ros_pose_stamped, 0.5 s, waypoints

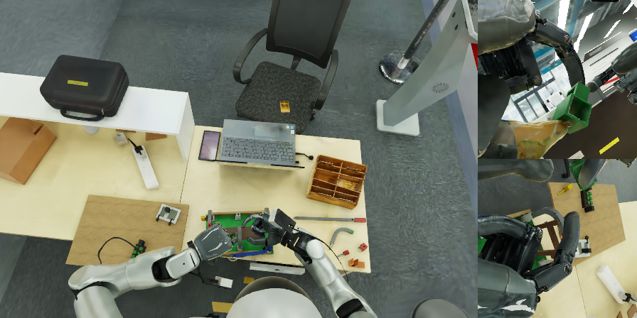R 339 19 290, -40 92 1, 91 40 -9, 32, tips 26 108 127, 18 146 136, 2 107 74, -19 110 78, -39 109 74. L 318 74 285, 60 -21 -77, -42 74 -53, 32, tips 55 -113 114, 60 -153 130, 28 -105 68, 7 -114 72, -12 -119 68. Camera 74 43 1320, 46 1 -89, 5 -100 1
right_pose: {position: {x: 0.3389, y: 0.0193, z: 0.2903}, orientation: {x: -0.410, y: -0.570, z: -0.365, w: 0.612}}
right_gripper: {position: 0.0320}
right_thumb: {thumb_x: 0.0265, thumb_y: 0.1077, thumb_z: 0.1267}
right_index: {index_x: 0.0181, index_y: 0.1459, index_z: 0.1359}
right_middle: {middle_x: 0.0020, middle_y: 0.1071, middle_z: 0.0740}
right_ring: {ring_x: -0.0195, ring_y: 0.1100, ring_z: 0.0778}
right_little: {little_x: -0.0395, little_y: 0.1086, little_z: 0.0742}
left_pose: {position: {x: 0.3177, y: 0.0738, z: 0.2855}, orientation: {x: -0.297, y: 0.892, z: -0.207, w: 0.270}}
left_gripper: {position: 0.0322}
left_thumb: {thumb_x: 0.0553, thumb_y: -0.1126, thumb_z: 0.1144}
left_index: {index_x: 0.0597, index_y: -0.1526, index_z: 0.1295}
left_middle: {middle_x: 0.0284, middle_y: -0.1052, middle_z: 0.0676}
left_ring: {ring_x: 0.0073, ring_y: -0.1143, ring_z: 0.0721}
left_little: {little_x: -0.0124, little_y: -0.1195, little_z: 0.0682}

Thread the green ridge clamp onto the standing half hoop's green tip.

right_pose: {position: {x: 0.3761, y: -0.0279, z: 0.2924}, orientation: {x: -0.470, y: -0.611, z: -0.398, w: 0.497}}
right_gripper: {position: 0.0368}
right_thumb: {thumb_x: 0.0268, thumb_y: 0.1085, thumb_z: 0.1262}
right_index: {index_x: 0.0181, index_y: 0.1455, index_z: 0.1358}
right_ring: {ring_x: -0.0195, ring_y: 0.1100, ring_z: 0.0777}
left_pose: {position: {x: 0.3514, y: 0.0412, z: 0.2930}, orientation: {x: -0.262, y: 0.860, z: -0.331, w: 0.287}}
left_gripper: {position: 0.0000}
left_thumb: {thumb_x: 0.0553, thumb_y: -0.1120, thumb_z: 0.1149}
left_index: {index_x: 0.0595, index_y: -0.1520, index_z: 0.1295}
left_ring: {ring_x: 0.0073, ring_y: -0.1143, ring_z: 0.0719}
